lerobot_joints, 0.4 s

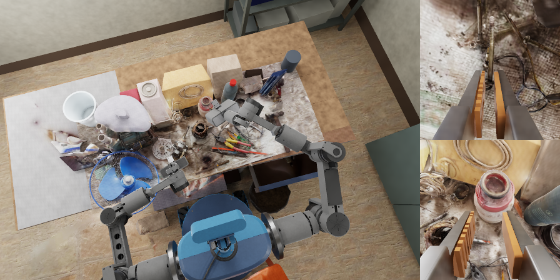R joints 27 79 -56 79 63 30, 590 -135 212, 58 20 -79, 33 -94 0, 20. L joints -8 87 -78 -69 88 -90, 404 129 25, 20 5 -98, 24 -97 0, 6. Camera 175 3 1348, 23 -7 -97, -28 -96 0
{"right_j1.pos": 26.7, "right_j2.pos": 79.4, "right_j3.pos": -55.7, "right_j4.pos": 78.9, "right_j5.pos": 62.8, "right_j6.pos": 29.6, "right_grip.pos": 30, "left_j1.pos": -7.9, "left_j2.pos": 86.9, "left_j3.pos": -78.4, "left_j4.pos": -69.4, "left_j5.pos": 87.5, "left_j6.pos": -89.8, "left_grip.pos": 9}

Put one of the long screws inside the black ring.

{"right_j1.pos": 26.7, "right_j2.pos": 79.4, "right_j3.pos": -55.7, "right_j4.pos": 78.9, "right_j5.pos": 62.8, "right_j6.pos": 29.6, "right_grip.pos": 29, "left_j1.pos": -18.3, "left_j2.pos": 88.3, "left_j3.pos": -87.3, "left_j4.pos": -79.5, "left_j5.pos": 89.7, "left_j6.pos": -88.2, "left_grip.pos": 0}
